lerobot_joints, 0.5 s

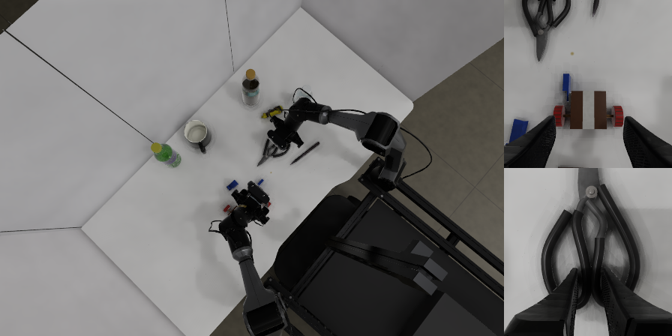R joints 15 113 -75 24 54 -88, 357 -141 14, -2 34 -94, 100 -2 -2, 20. L joints -28 92 -61 -31 53 80, 270 80 90, 1 -49 -87, -100 -4 1, 63. Camera 245 132 1233, 10 -10 -99, -73 -69 0
{"right_j1.pos": 15.4, "right_j2.pos": 112.8, "right_j3.pos": -74.8, "right_j4.pos": 23.5, "right_j5.pos": 53.5, "right_j6.pos": -88.4, "right_grip.pos": 20, "left_j1.pos": -27.6, "left_j2.pos": 92.2, "left_j3.pos": -61.2, "left_j4.pos": -31.4, "left_j5.pos": 52.7, "left_j6.pos": 80.2, "left_grip.pos": 63}

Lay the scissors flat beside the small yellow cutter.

{"right_j1.pos": 15.4, "right_j2.pos": 112.7, "right_j3.pos": -74.9, "right_j4.pos": 23.5, "right_j5.pos": 53.6, "right_j6.pos": -88.1, "right_grip.pos": 89, "left_j1.pos": -29.3, "left_j2.pos": 95.8, "left_j3.pos": -59.3, "left_j4.pos": -34.1, "left_j5.pos": 47.2, "left_j6.pos": 82.2, "left_grip.pos": 64}
